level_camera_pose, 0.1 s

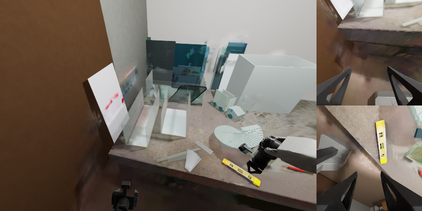R 525 709 349, -1 100 0, 82 1 57, 59. L -182 846 281, -5 63 77, 99 11 -3, 89. Base. Camera 907, 0 61 79, 100 0 0
R631677337499600500582501557059 L455711320495563577599511497089 B500500500

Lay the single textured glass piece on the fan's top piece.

B510502505
